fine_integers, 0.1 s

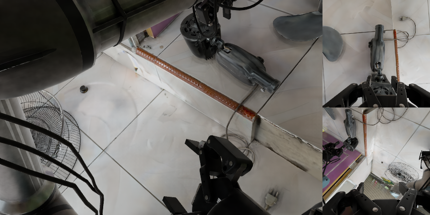R 126 77 491, 64 60 -48, -75 37 -54, 88. L 600 32 350, 0 -1 -100, -76 65 -1, 55. Camera -1 4 873, 51 25 -82, 13 -97 -21
12612,7658,49050,-13452,15742,529,8760,59960,3174,34970,13185,-28513,97,5483

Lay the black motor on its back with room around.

12601,7667,49029,-13463,15736,520,8760,60339,3321,29664,13182,-28503,49,5513
